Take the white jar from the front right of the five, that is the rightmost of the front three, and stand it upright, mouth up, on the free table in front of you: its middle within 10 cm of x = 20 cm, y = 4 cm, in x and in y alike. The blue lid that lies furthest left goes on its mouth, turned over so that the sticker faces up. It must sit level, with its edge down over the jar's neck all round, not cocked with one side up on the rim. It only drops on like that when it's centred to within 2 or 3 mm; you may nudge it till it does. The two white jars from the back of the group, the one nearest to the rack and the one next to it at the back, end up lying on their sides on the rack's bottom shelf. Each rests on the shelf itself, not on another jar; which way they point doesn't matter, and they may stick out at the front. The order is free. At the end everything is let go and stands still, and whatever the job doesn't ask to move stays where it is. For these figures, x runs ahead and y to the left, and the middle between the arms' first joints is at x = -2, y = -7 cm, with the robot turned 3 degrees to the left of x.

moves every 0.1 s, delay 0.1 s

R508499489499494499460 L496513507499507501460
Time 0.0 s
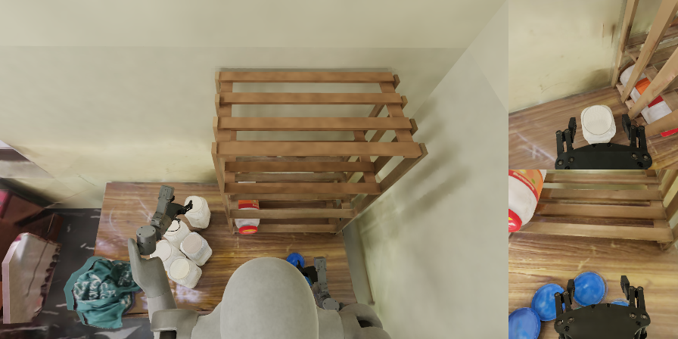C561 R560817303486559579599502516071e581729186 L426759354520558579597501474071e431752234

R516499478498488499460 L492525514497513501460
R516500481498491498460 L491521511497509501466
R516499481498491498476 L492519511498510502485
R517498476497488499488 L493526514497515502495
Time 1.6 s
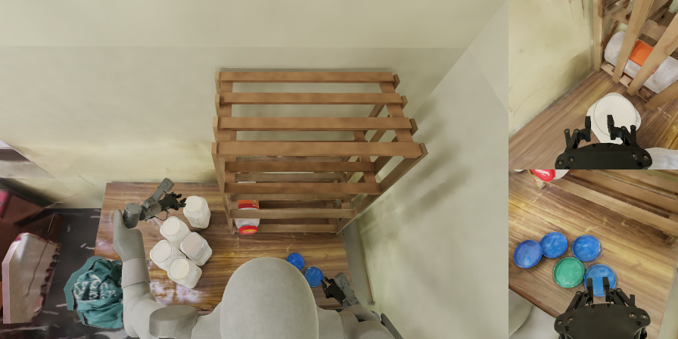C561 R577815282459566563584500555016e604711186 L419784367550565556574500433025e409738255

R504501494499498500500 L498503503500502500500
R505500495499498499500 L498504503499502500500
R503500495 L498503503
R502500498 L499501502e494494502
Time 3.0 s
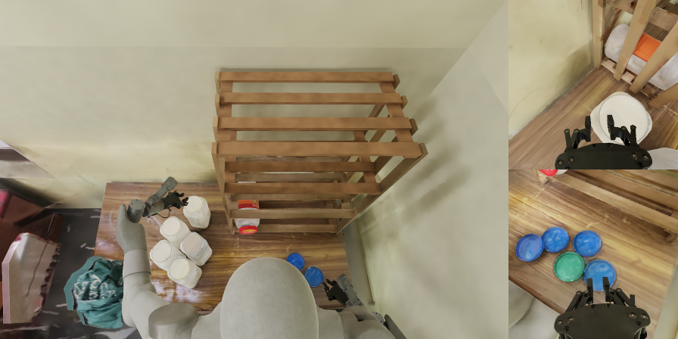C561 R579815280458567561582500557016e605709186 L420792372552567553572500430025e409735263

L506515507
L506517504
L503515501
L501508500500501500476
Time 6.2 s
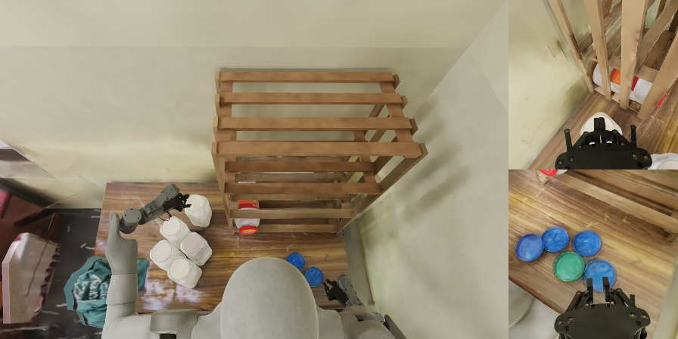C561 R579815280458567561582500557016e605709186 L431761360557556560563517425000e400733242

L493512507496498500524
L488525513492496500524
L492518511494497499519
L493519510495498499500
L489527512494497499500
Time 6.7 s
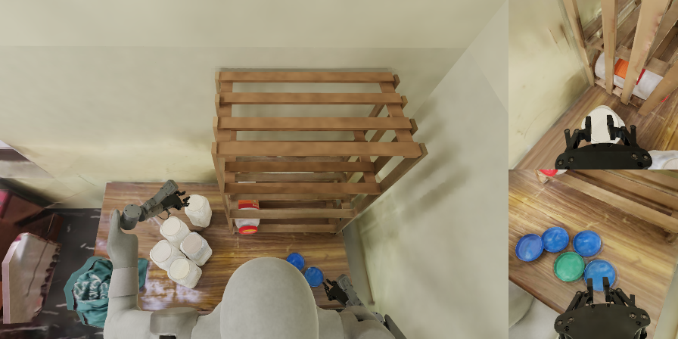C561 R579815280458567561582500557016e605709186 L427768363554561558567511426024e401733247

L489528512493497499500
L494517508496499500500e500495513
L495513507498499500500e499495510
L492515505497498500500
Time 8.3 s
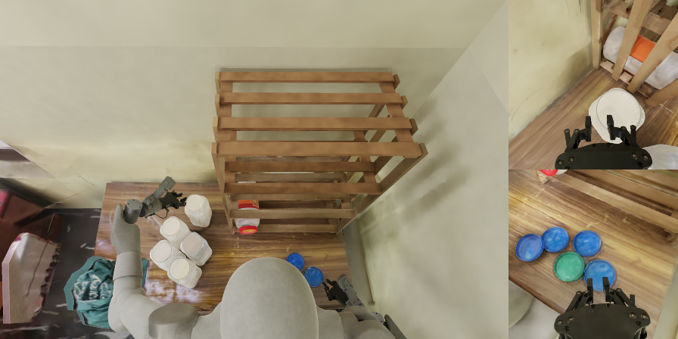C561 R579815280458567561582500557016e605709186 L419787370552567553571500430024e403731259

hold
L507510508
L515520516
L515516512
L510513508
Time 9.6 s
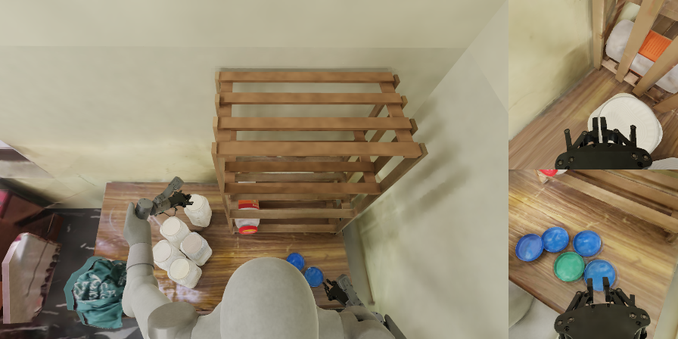C561 R579815280458567561582500557016e605709186 L424799376552567553571500430003e410733268

hold
L501494500
L501487500
L499475500
L498467500
L498478500
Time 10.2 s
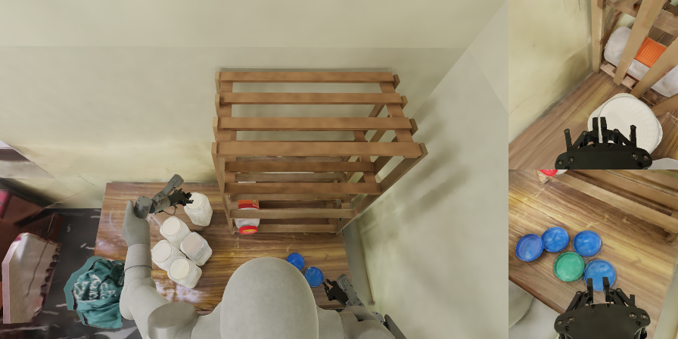C561 R579815280458567561582500557016e605709186 L425793376552567553571499430003e408732266

L499493500
hold
hold
hold
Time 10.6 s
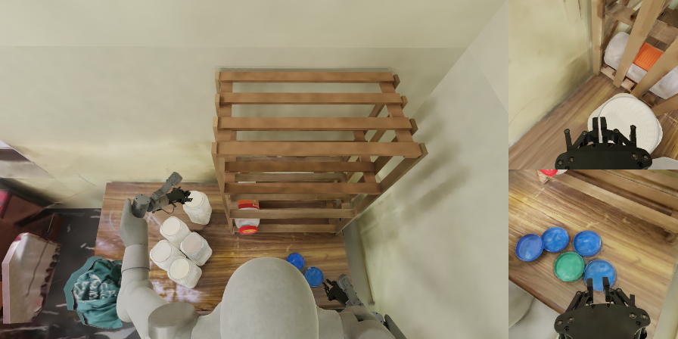C561 R579815280458567561582500557016e605709186 L425789376552567553571500430004e407732265

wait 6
L501495498500501501498
L502491496501502501498
L507473489503505501498
L511459482503507501498
L512453480504508501498
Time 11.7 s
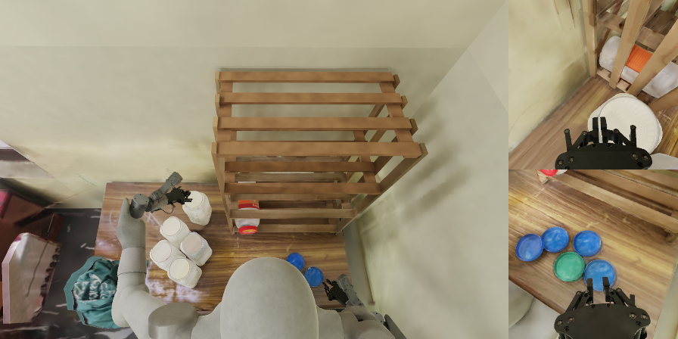C561 R579815280458567561582500557016e605709186 L427781372554566551568502427004e403731261

L513454480504507502498
L513455479504507502498
L514454477504508502498
L514457475503508502498e480478486
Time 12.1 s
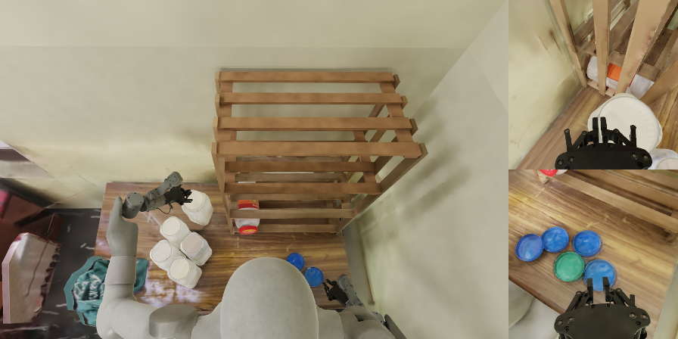C561 R579815280458567561582500557016e605709186 L433761364558565549559507420004e397726253

L516458474503509502498e480475487
L517465470502509504498
L521467467501510503498
L521476469501509502498
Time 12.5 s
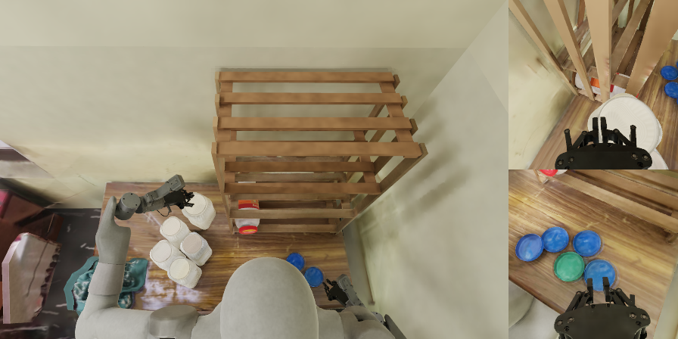C561 R579815280458567561582500557016e605709186 L441744352563565543548511413004e390718248

L519484473501508502498e488479489
L518489473499508502498e488477491
L519495473499508503498
L523499473499509501498
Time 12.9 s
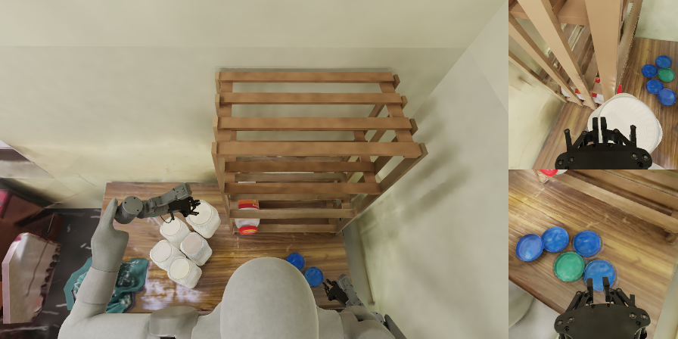C561 R579815280458567561582500557016e605709186 L448737342566566536538513408004e386711244

L523499473499509501498
L525502476500509501498e495488497
L527505478501509501498e496489499
L526508478501509502498
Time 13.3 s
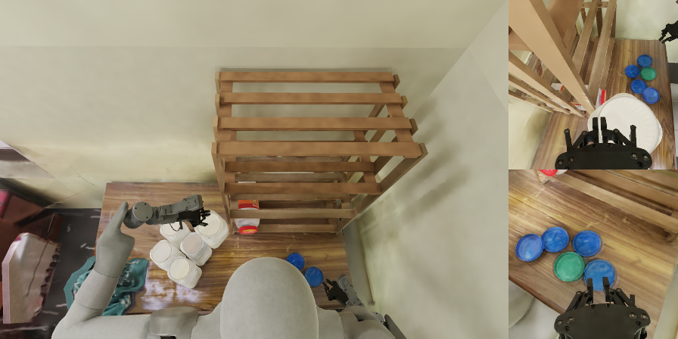C561 R579815280458567561582500557016e605709186 L460737330569567526524512404004e384708242

L529508481501509501498
L532510484502509500498
L532510485502509499498
L532511488503509499498
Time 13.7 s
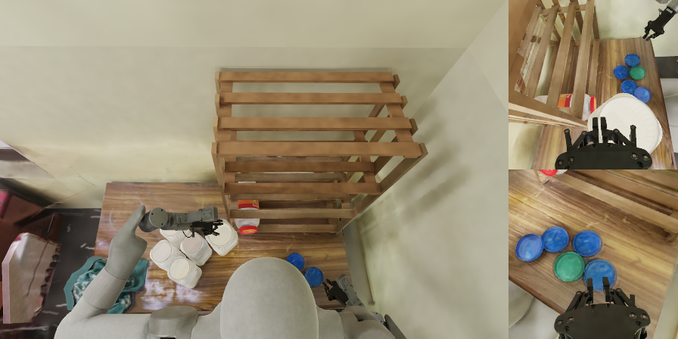C561 R579815280458567561582500557016e605709186 L470741324570568519513514402004e385709244

L533513490504509499498e508512513
L534513490504509499498e508511514
L533514492505508500498
L534514494506508499498
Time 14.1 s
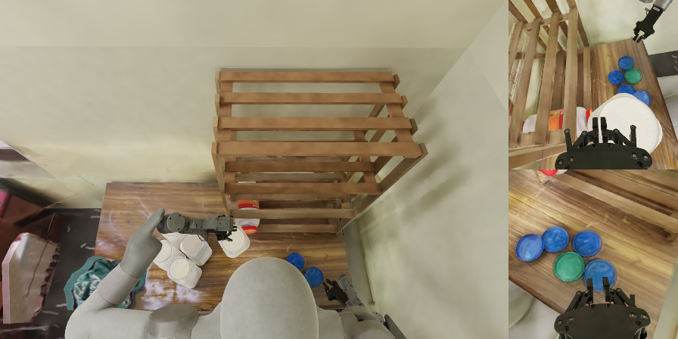C561 R579815280458567561582500557016e605709186 L485747319573568513500520402004e389716250

L534514494505509499498
L534515496505508499498
L534515497506508499498
L533516497507508500498
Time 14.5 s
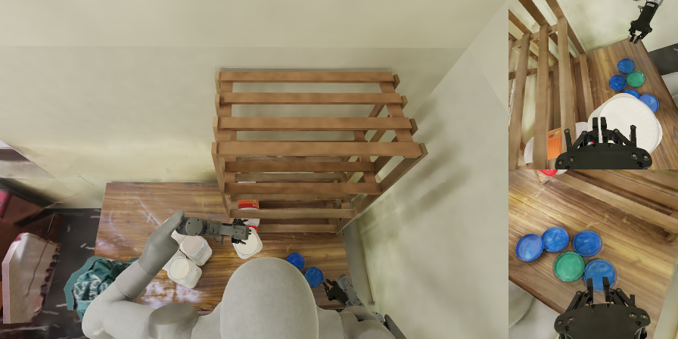C561 R579815280458567561582500557016e605709186 L498754318574566511489528405004e395723255

L532516498508507500498
L533517498508507499498
L533518498508507499498
L532518499509507500498
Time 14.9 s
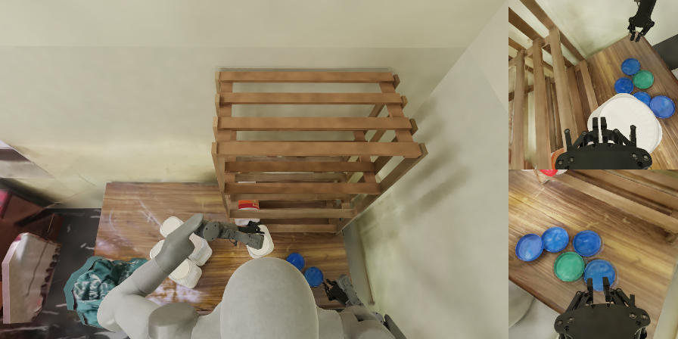C561 R579815280458567561582500557016e605709186 L511761318575565511479539410004e402729260

L532519500510507500498
L532519500510507500498
L531520500511507500498
L531520501512507500498
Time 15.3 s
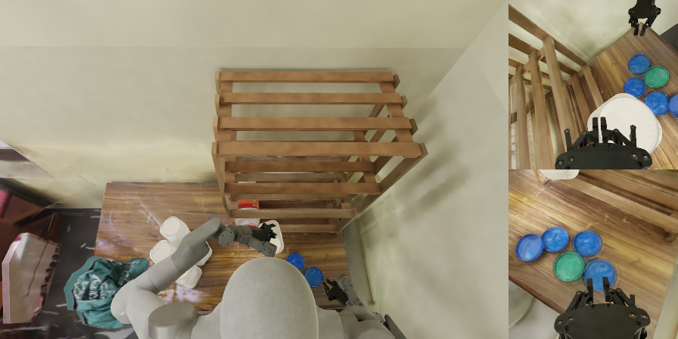C561 R579815280458567561582500557016e605709186 L522768319575565514471550418004e409734264

L527519500511506500498
L527519501512506500498
L528521502513507501498
L529522502513507501498
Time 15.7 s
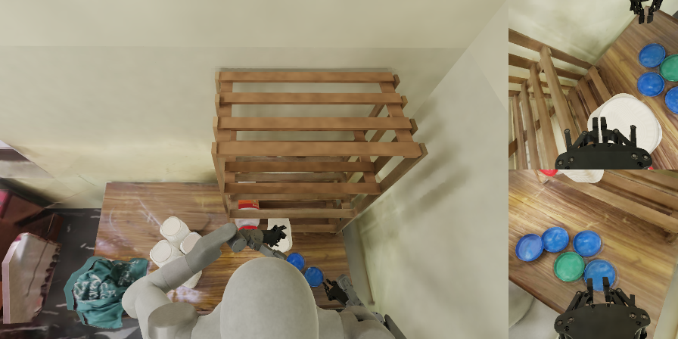C561 R579815280458567561582500557016e605709186 L533776321576562519465564432004e415738267

L528523504514507500498
L526525504515507500498
L525525505515507501498
L525526505514507501498
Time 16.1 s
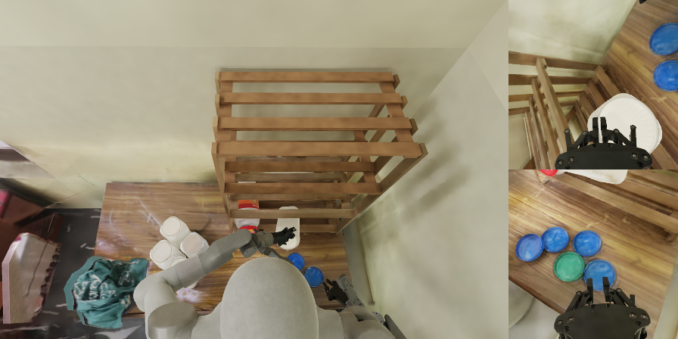C561 R579815280458567561582500557016e605709186 L545787324577558526457578454004e424741270

L524526506515507501498
L522528507515508501498
L521528507515508501498
L520528508516507502498e527505504
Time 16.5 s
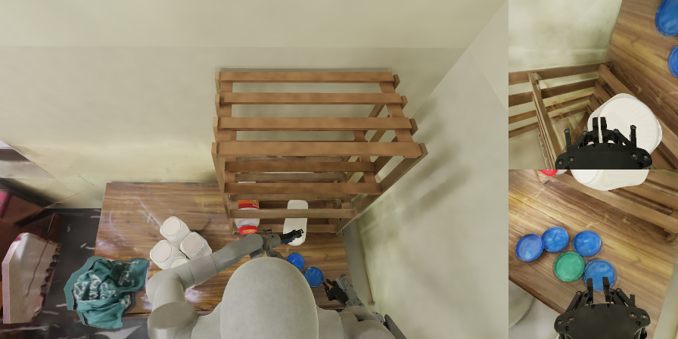C561 R579815280458567561582500557016e605709186 L554798328579553531452585477003e433743273

L520529507516508502498
L519530505515508502498
L516529505514507503498
L511518504509504502498
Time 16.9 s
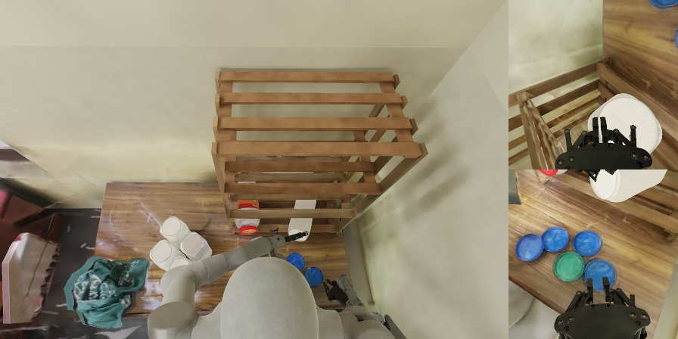C561 R579815280458567561582500557016e605709186 L561810331581548534448586503003e444744275

L508515502506503501498
L507515502506503500498
L506515501505503501498
L505512501504502501498
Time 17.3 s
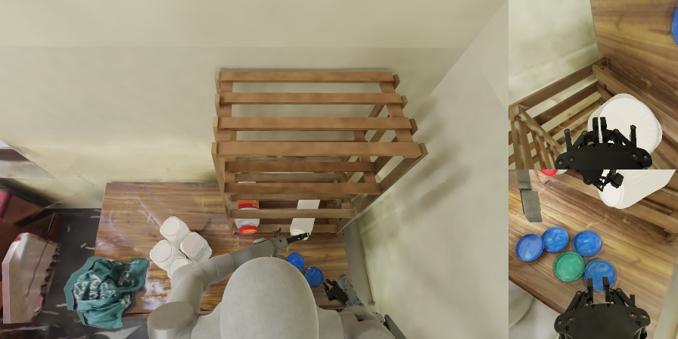C561 R579815280458567561582500557016e605709186 L564816333582546535448584513003e452744276

L505509501504502501498
L504508500503502501498
L504506500503501500498
L504505500
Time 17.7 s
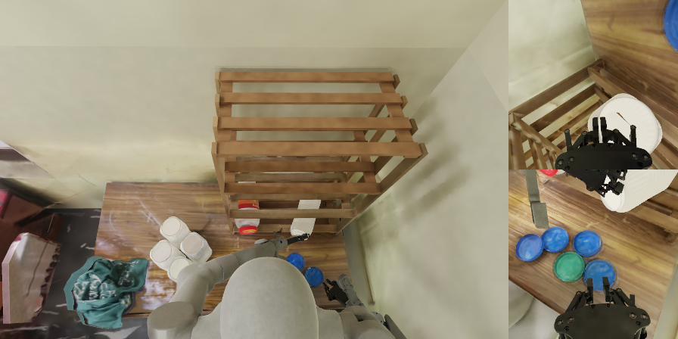C561 R579815280458567561582500557016e605709186 L565820334582545536447583518003e456744276

L504506499502502500498
L504506499502502501498
L503505499
L502502499
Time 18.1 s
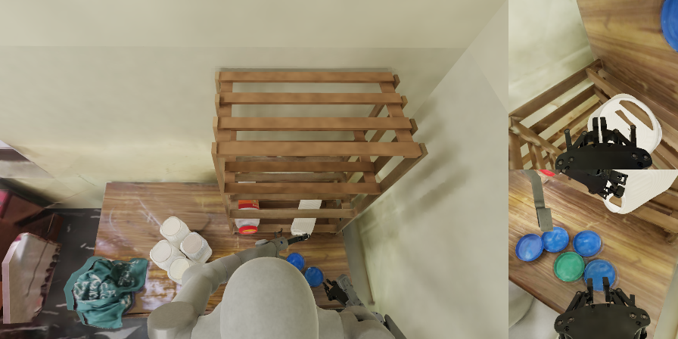C561 R579815280458567561582500557016e605709186 L566822334582544536447582520003e460744276

hold
hold
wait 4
L500500499501501500522
L500500499501501500522
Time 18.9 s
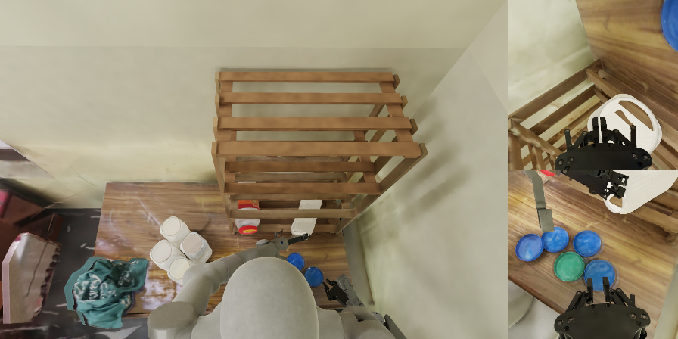C561 R579815280458567561582500557016e605709186 L566823334582544536447582521005e461744276

L500499500500500500517
hold
hold
hold
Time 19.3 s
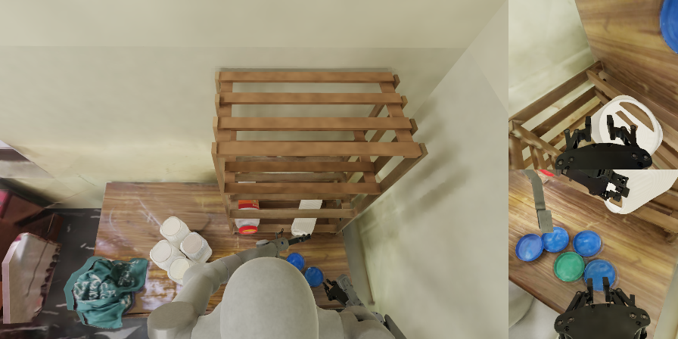C561 R579815280458567561582500557016e605709186 L566823333582544535447582522024e461744276

hold
L494500491
L489499480
L483499483498497497500
L481495493496495494500
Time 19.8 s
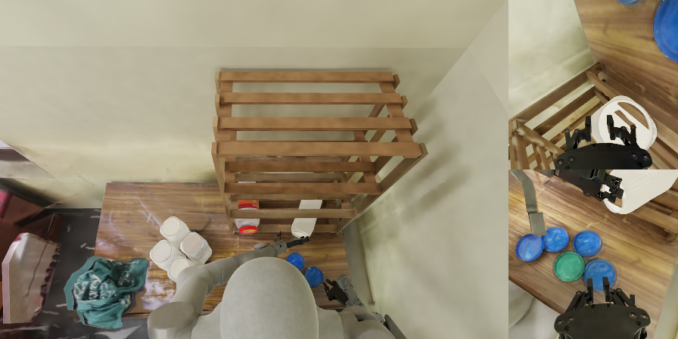C561 R579815280458567561582500557016e605709186 L563822329582544536447582521024e454745274

L473492500493492492500
L468490501492490491500
L472493500494491493500
L472492499494492493500
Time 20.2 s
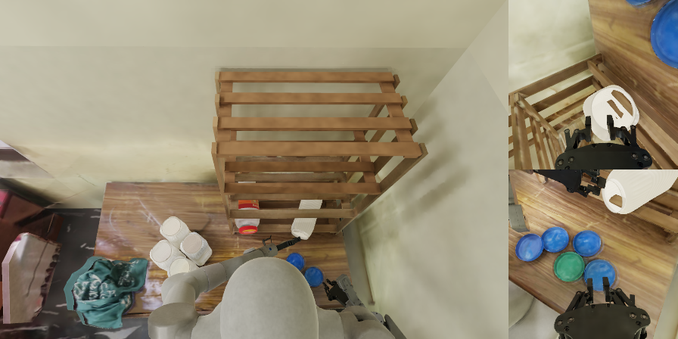C561 R579815280458567561582500557016e605709186 L554819329583539541454588510024e443747270

L469489499493491491500
L471492501494491493500
L472492500493491493500
L469488500492490491500
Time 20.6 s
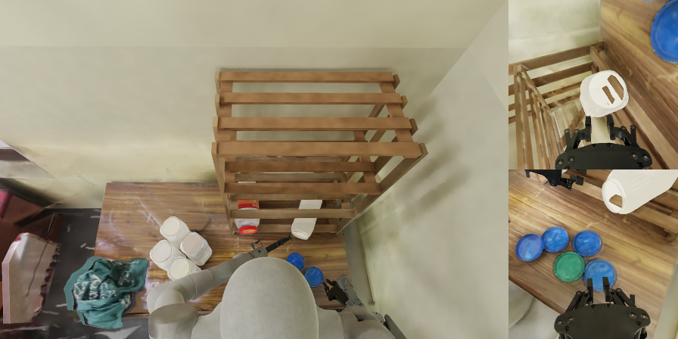C561 R579815280458567561582500557016e605709186 L541815328581533549465594495024e432747263

L472492500494492493500
L472492499494492493500
L468489500493490491500
L472492499494492493500
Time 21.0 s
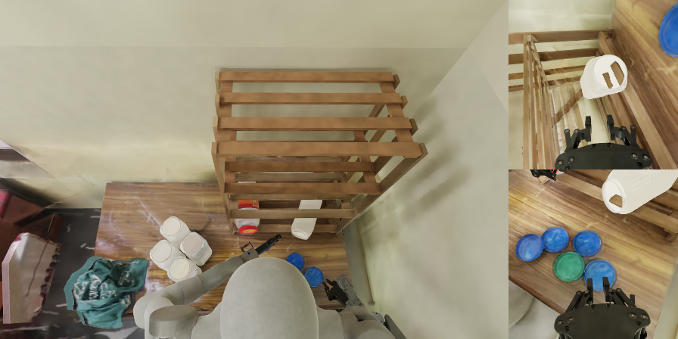C561 R579815280458567561582500557016e605709186 L529811328578528556478596482024e423746256

L473492499494492493500
L469489500492490492500
L473492499493491494500
L474491499494491493500
